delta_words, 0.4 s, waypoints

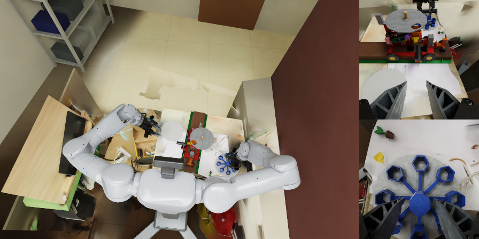R 343 1313 397, -26 97 0, 1 0 100, 42. L -100 1164 537, 70 70 -13, -19 0 -98, 28. Camera 1355, 2 88 48, 100 -2 0

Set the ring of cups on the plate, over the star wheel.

R away 1 tipaway 0 close 42 L right 0 tipaway 0 open 1
